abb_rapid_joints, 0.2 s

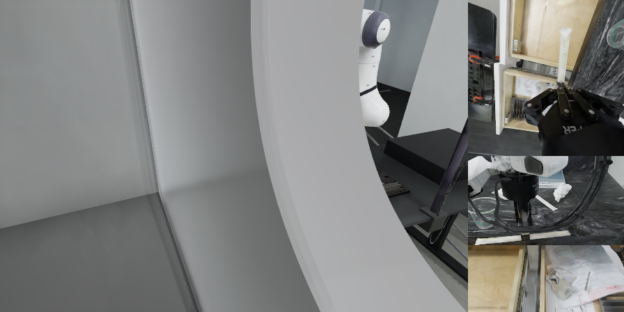R joints 28 6 -13 -138 3 145 87, 479 132 54, 1 2 -100, 96 27 1, 5. Camera 842 876 685, -30 -82 -49, -94 35 0
MoveAbsJ [28.3,5.6,-12.9,-138.5,2.9,144.6,86.7], vmax, fine, tool0;
g_MoveTo 4.6;

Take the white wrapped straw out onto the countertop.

MoveAbsJ [26.1,10.9,-14.5,-131.1,3.6,141.7,85.6], vmax, fine, tool0;
g_MoveTo 0.0;
